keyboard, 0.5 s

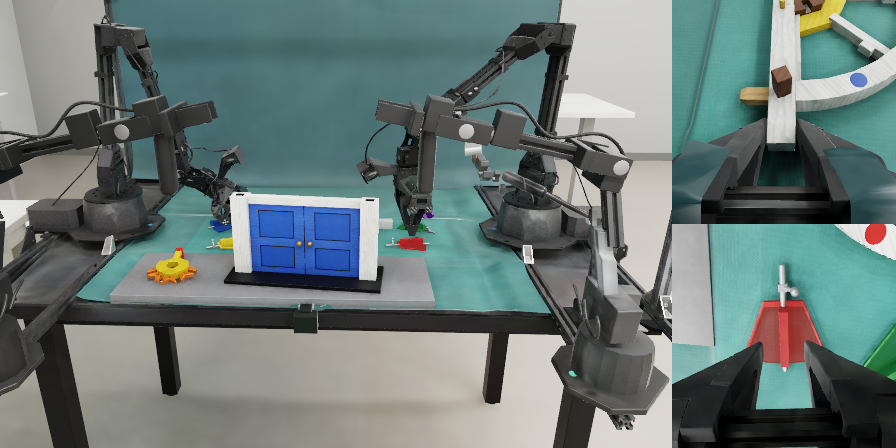R 160 436 1096, -1 100 0, -10 0 100, 27. L -178 464 1208, 83 56 -1, -1 0 -100, 19. Camera 477, 0 36 93, 100 0 0

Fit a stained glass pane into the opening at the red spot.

R> a1 f13 L> x7
